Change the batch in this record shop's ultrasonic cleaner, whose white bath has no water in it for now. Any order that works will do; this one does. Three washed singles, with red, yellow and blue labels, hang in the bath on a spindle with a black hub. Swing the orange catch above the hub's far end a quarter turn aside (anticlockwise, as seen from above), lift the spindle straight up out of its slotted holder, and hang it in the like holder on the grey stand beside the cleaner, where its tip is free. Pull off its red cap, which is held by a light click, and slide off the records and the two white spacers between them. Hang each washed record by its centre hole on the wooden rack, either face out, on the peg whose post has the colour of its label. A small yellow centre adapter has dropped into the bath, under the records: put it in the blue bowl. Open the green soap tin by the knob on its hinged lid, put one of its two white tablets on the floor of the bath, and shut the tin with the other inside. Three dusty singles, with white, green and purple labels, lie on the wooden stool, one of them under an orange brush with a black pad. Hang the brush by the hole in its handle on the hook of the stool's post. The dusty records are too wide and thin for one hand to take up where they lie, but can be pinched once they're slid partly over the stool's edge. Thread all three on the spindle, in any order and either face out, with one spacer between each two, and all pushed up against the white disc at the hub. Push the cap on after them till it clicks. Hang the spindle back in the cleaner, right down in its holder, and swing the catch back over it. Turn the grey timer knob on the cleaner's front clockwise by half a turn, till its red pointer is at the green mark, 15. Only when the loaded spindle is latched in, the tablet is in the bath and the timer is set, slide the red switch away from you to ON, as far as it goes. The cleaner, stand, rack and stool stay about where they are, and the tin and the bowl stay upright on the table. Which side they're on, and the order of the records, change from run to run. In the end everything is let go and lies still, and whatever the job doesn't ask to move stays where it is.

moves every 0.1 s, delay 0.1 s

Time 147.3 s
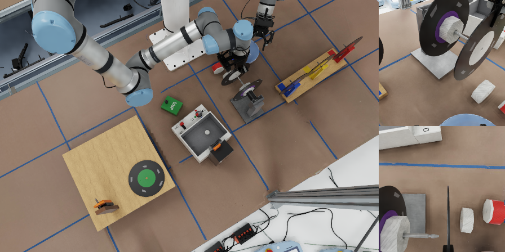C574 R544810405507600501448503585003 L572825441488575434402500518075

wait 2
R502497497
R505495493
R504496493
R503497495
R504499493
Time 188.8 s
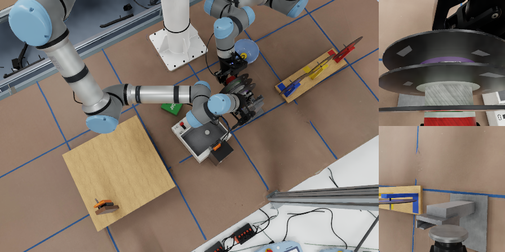C574 R550807360546583531431556454033 L533806384522592468417500445061

R456499454500497500490 L454500453500497500490
R456499454500497500490 L454500453500497500490
R456499454500497500490 L454500453500496500490
R456499454500497500490 L454500453500496500490
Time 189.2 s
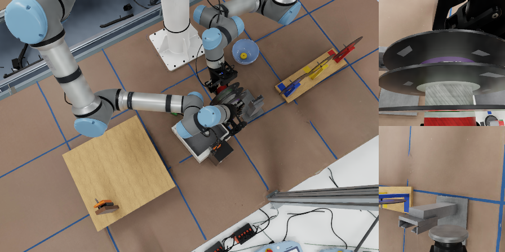C574 R540807349545583533432556453033 L522806373522592468418500443061

R456499454499497499490 L454500452500496500490
R456498454499497499490 L454500452500497500490
R455498454499497499490 L454499452500497500490
R455498454500497500490 L454499453500497500490
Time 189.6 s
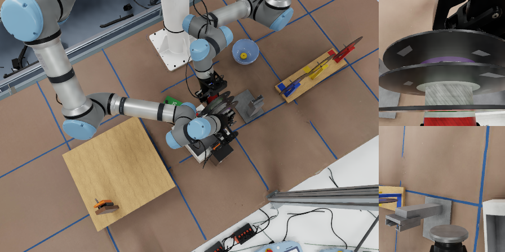C574 R530807338545583533433556450033 L511806362523592469420500440061

R456499454500497500490 L454499453500497500490
R456500454500497500490 L454499453500496500490
R459503457 L458503456500497500490
R461506460500497500490 L461505459500497500490
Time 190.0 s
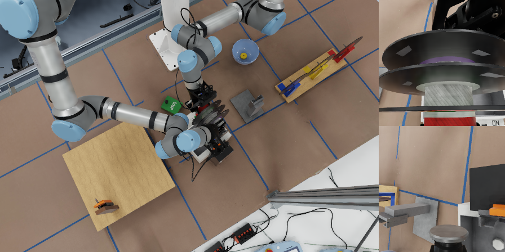C574 R519807328544583535435556449033 L500806351524592470422500438061

R472516471501498501490 L472514471501498501490
R481524481 L482522481
R491523490502500501490 L492521491
R497519497 L498517498
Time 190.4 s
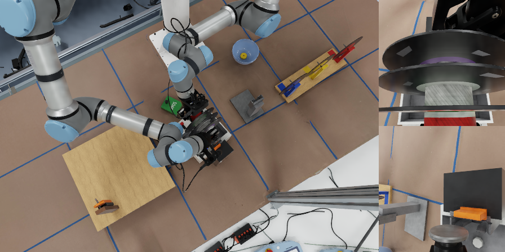C574 R513810321543583536436556448033 L494810344524592471423500437061

R499512500 L500511501
R501507501 L501507502
R501504501 L502505502
L502503501
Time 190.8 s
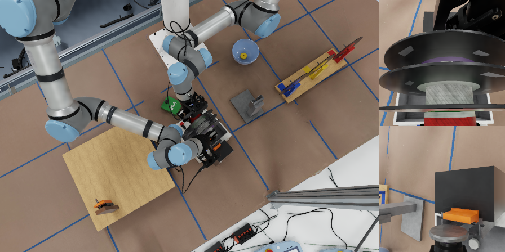C574 R513813321543583537435556449033 L493812344524593471423500437061

L501502501
hold
hold
hold
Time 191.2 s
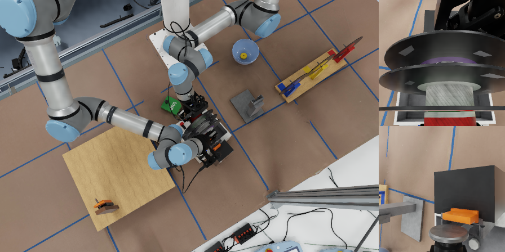C574 R513814321543583537435556449033 L494813344524593471423500437061

hold
R500506498500500501490 L500504499501500501490
R499512497501500501490 L500509498
R499516498 L501515498
R499519499 L502519498
R499520499 L502520498
R500521500 L502521499
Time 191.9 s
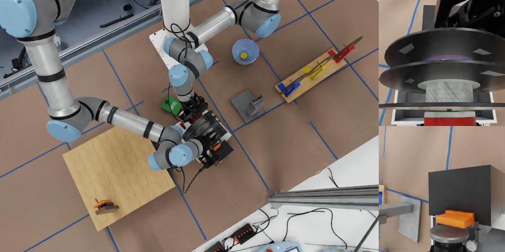C574 R513817321542583537435556449033 L493816344523593472423500437061

R500521499 L501521500
R500520499 L501521500
R500519499 L501520500
R500519499 L501520500
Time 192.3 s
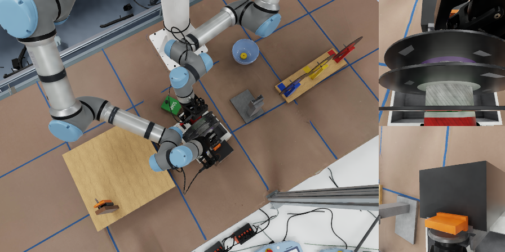C574 R513822321542582538435556449033 L494821344523593472423500437061

R500517499 L501518500
R499515498499500500490 L501516500
R499511498 L501512500
R499507498 L501508499
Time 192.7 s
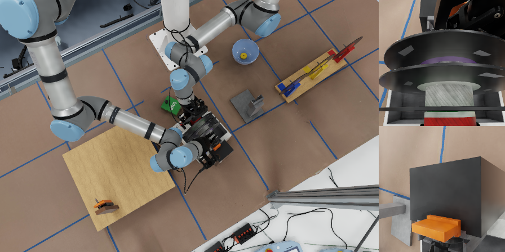C574 R513826321542583538435556449033 L494825344523593472423500437061

R500504498 L501505499
R500503498 L501503499
R500502498499500500516 L501502499
R499501499499501500516
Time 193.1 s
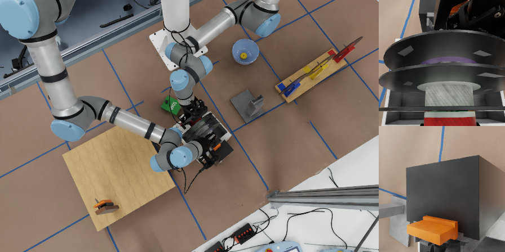C574 R513827321542583537435556449033 L494826344523593472423500437061

R499501499499501500516
R499501498499501500516
R499500499500500500516 L500504499498500498490
R499501499 L500507499496500497490
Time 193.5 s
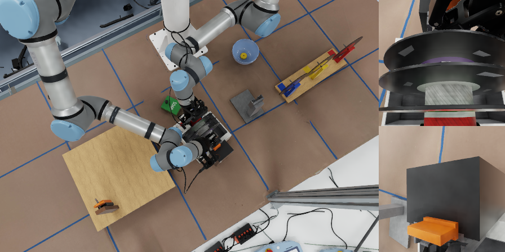C574 R513827321543583536435556449049 L494827344523593472423500437061

L500508499495500496490
L501509500495500496490
L501508500496500497490
L500506500497500498490
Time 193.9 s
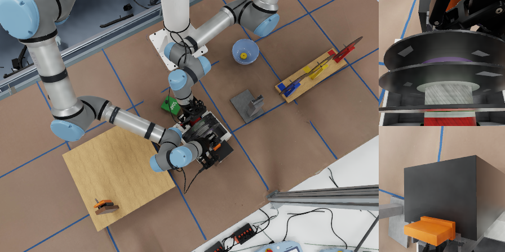C574 R513827321542583537435556449050 L494829344526591468423500437061

L500504500499500499515
L500502500500500499515
L501501500500500499515
L501500500500500500515
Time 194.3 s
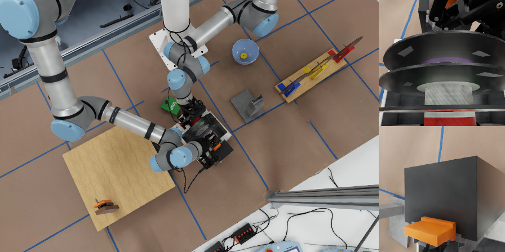C574 R513827321542583537435556449050 L494830344527591467423500437063

L500499500500500500512
hold
hold
hold
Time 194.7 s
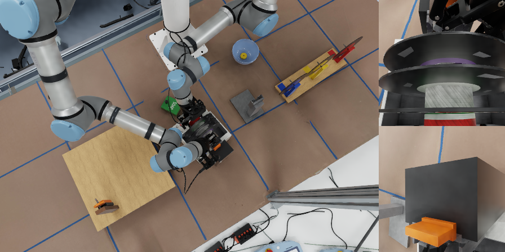C574 R513827321542583537435556449050 L494830344527590467423501436075

hold
hold
hold
hold
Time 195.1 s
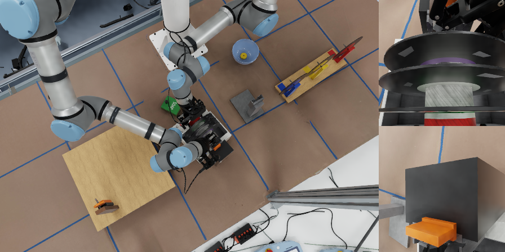C574 R513827321542583537435556449050 L494829344527591467423500437075

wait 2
R490481493 L497480509
R482461485 L494460519
R478442481494487501495 L506449536499505499500
R478430479489474501495 L519445551497510499500
R486438485483461501485 L550469562495516498500
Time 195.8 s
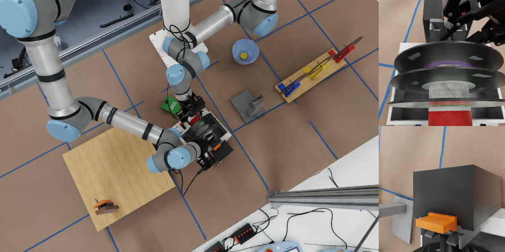C574 R510818317540584537438554444050 L494820349527590466422500438075

R493449490480452501485 L577492569493521498500
R502463493479449501486 L590507571492523498500
R507475492478447501488 L595513571492523498500
R509482491478446502493 L592512572492523498500
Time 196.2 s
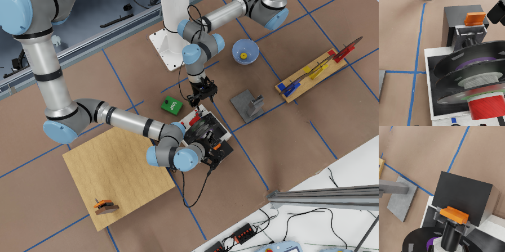C574 R509807315527590535461543419035 L511818365521588457412498452075

R509485490477445502500 L589510573492522498500
R509487490478445502500 L585508576492522498500
R509488491478446502500 L582507579492522498500
R509489492479448502500 L576506583492522498500
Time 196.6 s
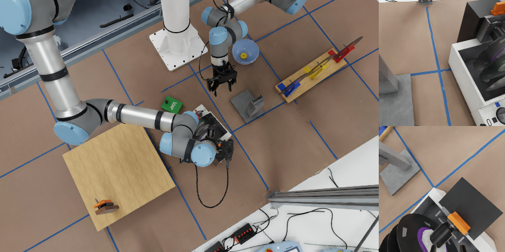C574 R511804312512596525501525403031 L533821382514584448405497470075

R509489491479450502500 L572506587493522498500
R509489491480452502494 L567505591493522498500
R509489491481454502494 L563505593493522498500
R508491493484461502493 L559504596492522498500
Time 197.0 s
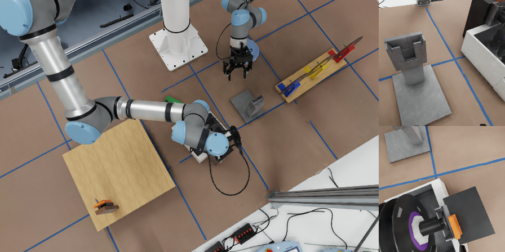C574 R513801309503599511540509409031 L550823403505581441401497488075

R508492494487468502490 L556504597492522498500
R506495497491479501500 L553504594492521498500
R504497499495487501500 L551503591493520498500
R503498500497493500500 L542502575494517498500
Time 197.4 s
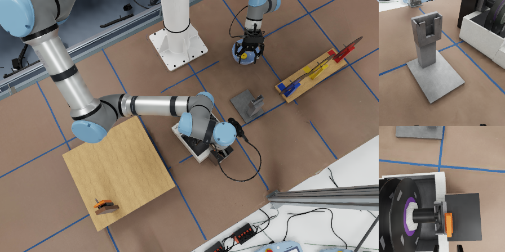C574 R514799307500600501561501420022 L563824426495577436400499506075

R502499501499496500500 L534501560496513499500
R502499501 L523501540497509499500
R502500502 L515502525499505499500
R502500502 L509502514
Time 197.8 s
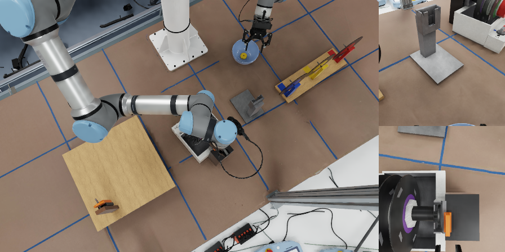C574 R514799307500600500563500422021 L570824439489575434401500517075

L505502508
L503502504
L502502503
L502502502
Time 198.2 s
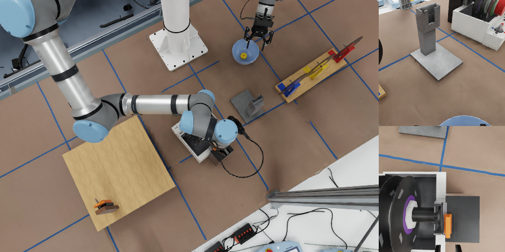C574 R515799308500600500564500423021 L571824441488575434402500518075

L501502501
hold
hold
hold
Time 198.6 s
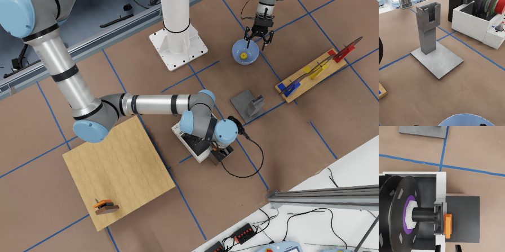C574 R515799308500600500563500423021 L572825441488575435402500518075

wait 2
R508517506
R516534513
R518546515
R518552514
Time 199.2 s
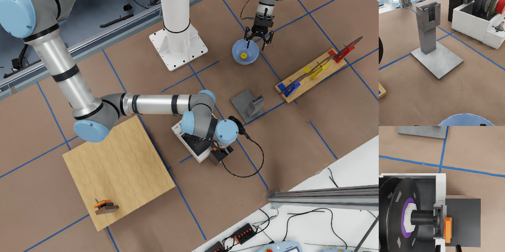C574 R517804309500600500563500423021 L571825441488575435402500518075

R512540509
R505528504
R501517501500500500490
R498510500500501500490
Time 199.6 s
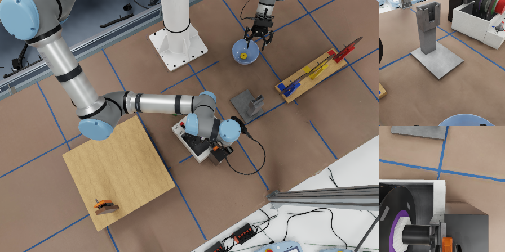C574 R520813312500600500563500423021 L571825441488575435402500518075

R498505500500501500490
R498503500
R499502500
hold
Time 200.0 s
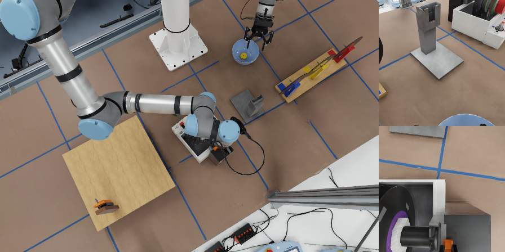C574 R519814312500600500563500422011 L571825441488575435402500518075

hold
R499501500500518500500
R499500500500536500500
R500500500500555500500
R500500500500569500500
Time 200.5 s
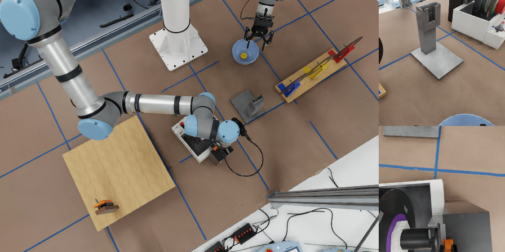C574 R519814312500600500548500412011 L571825441488575435402500518075

R500499500500573500500
R500499500500574500500
R500499500500572500500
R500499499500571500500
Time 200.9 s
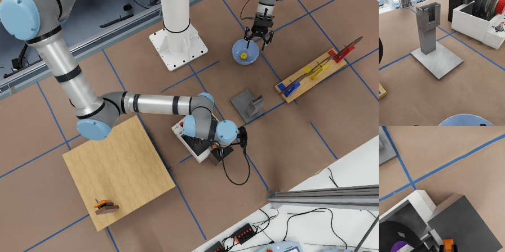C574 R519814312500600500489500401011 L571825441488575435402500518075

R500499500500570500500
R501499500501570500500
R501500500501565500500
R501500500501560500500
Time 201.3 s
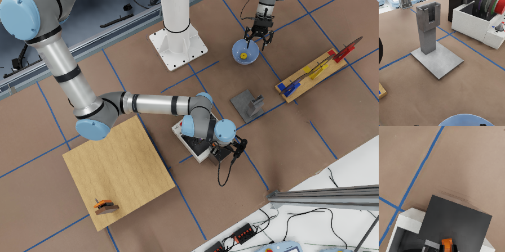C574 R519814311500600500436500423011 L571825441488575435402500518075

R501500500500543500500
R500499500500528500500
R500499500500515500500
R500499500500507500500
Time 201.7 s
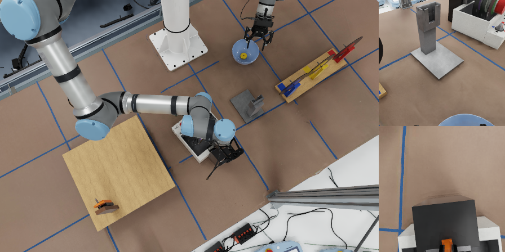C574 R519814311500600500414500450011 L571825441488575435402500518075

R500499500500504500510
R500499500500502500510
R500499500500501500510
R500499500500500500510
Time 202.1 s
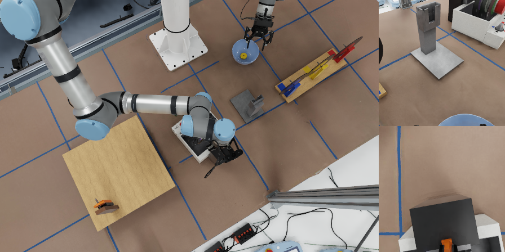C574 R519814311500600500412500453018 L571825441488575435402500518075

hold
hold
hold
R495480505
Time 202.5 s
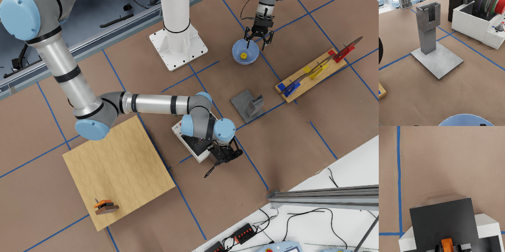C574 R519814311500600500412500453022 L571825441488575435402500518075

R490460509
R468450526494498496500
R448447542488497492500
R429456557483495489500
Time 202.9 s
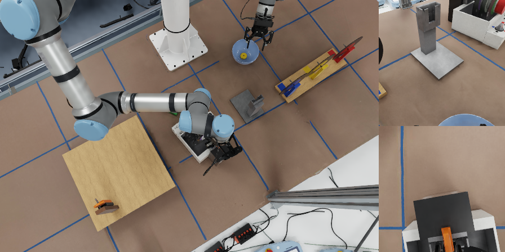C574 R515805315502600498413500452022 L571825441488575435402500518075

R417465568481494487500
R413478572480494486500
R412488572479493485500
R417512569478493484500
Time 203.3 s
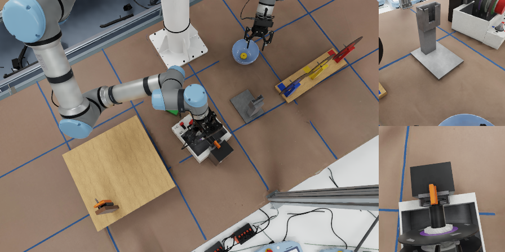C574 R495798331512598482415501447022 L571825441488575435402500518075

R422532565477493484500
R435557555478493484490
R445576547478493484490
R458586536481494485484
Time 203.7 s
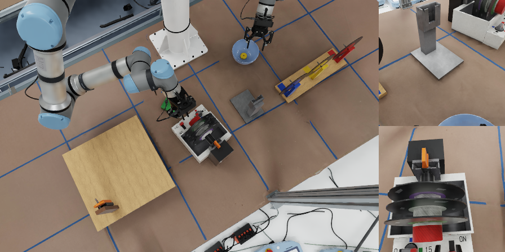C574 R478809346526590465419500441022 L571825441488575435402500518075

R467591529483494487484
R476578521487496490486
R482563515490497492490
R488542509493498495492
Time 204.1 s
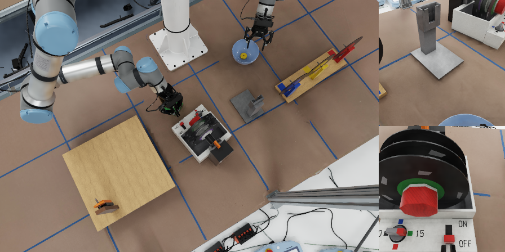C574 R471829352536581455422500438005 L571825441488575435402500518075

R492525505496499497494
R495514503
R497507502
R499504501
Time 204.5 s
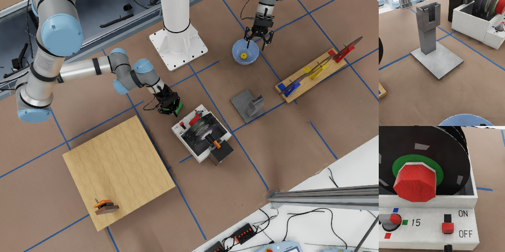C574 R469835353539579452423500437000 L571825441488575435402500518075

R499502501
hold
hold
hold
